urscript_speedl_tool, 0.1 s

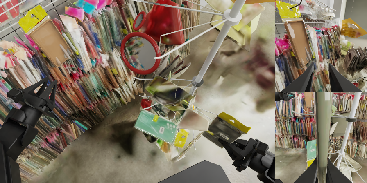R 276 667 156, -77 13 62, 63 0 78, 10. L -263 540 298, 36 -3 93, 93 -1 -36, 28. Camera 1380, 0 90 44, 100 0 0

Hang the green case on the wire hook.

speedl(in_tool([0.000, 0.000, 0.000, 0.00, 0.00, 0.00]), a=5) # right
rq_move(255) # right
speedl(in_tool([-0.097, 0.109, -0.064, -0.06, -0.08, 0.32]), a=5) # left
rq_move(185) # left
